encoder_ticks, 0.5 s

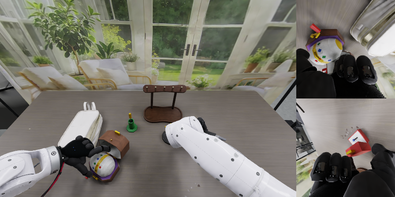R joints -59 -67 38 -83 -94 34 78, 479 -225 69, -20 -17 -96, -81 59 6, 75, tips -47 -106 209, -34 -199 206, -10 -118 108, 4 -116 107, 15 -113 96. L joints 89 -27 -55 -100 60 -16 2, 378 221 62, -14 -27 -95, 88 -47 0, 84, tips -57 110 198, -37 208 195, -8 128 111, 4 125 96, 20 119 86. Camera 167 -8 616, 73 1 -68, 2 -100 0
1377,1286,2481,1105,973,2437,2933,75,-47,-106,209,-34,-199,206,-10,-118,108,4,-116,107,15,-113,96,3065,1738,1427,912,2735,1862,2070,84,-57,110,198,-37,208,195,-8,128,111,4,125,96,20,119,86

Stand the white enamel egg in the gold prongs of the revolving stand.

1377,1286,2481,1105,973,2437,2933,78,-47,-106,209,-34,-199,206,-10,-118,108,4,-116,107,15,-113,96,3054,1711,1440,942,2757,1858,2078,85,-56,110,198,-36,207,195,-8,128,111,4,125,96,20,119,86
